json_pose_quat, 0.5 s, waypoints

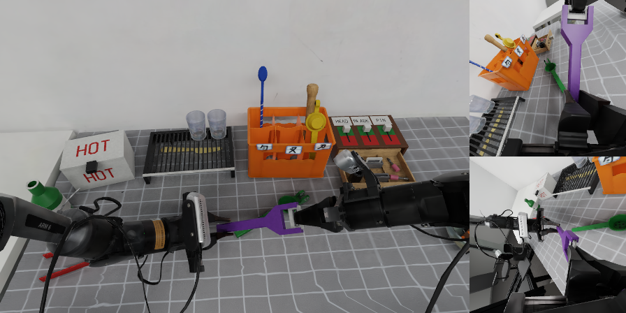R 253 -69 155, 17 84 -52, 42 -54 -73, 3. L 276 70 77, 33 -80 -50, -90 -10 -43, 18. Camera 11 35 589, 66 2 -75, 0 -100 -3
{"right": {"position": [0.253, -0.069, 0.155], "rotation": [0.455, -0.859, -0.151, -0.179], "gripper": 0.003}, "left": {"position": [0.276, 0.070, 0.077], "rotation": [0.158, 0.572, -0.652, 0.472], "gripper": 0.018}}

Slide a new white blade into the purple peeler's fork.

{"right": {"position": [0.252, -0.067, 0.155], "rotation": [0.456, -0.860, -0.149, -0.176], "gripper": 0.020}, "left": {"position": [0.277, 0.070, 0.079], "rotation": [0.158, 0.569, -0.652, 0.476], "gripper": 0.000}}
